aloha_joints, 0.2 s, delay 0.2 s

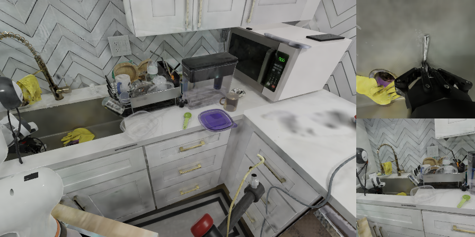R joints 49 51 8 -99 -23 153 57, 364 556 -222, 9 3 -100, -29 96 0, 10. Camera -42 -430 588, 74 20 -64, 26 -97 -1
[0.853, 0.897, 0.139, -1.724, -0.409, 2.673, 0.999, 0.11]

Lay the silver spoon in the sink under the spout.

[0.853, 0.897, 0.139, -1.724, -0.409, 2.674, 0.999, 0.38]
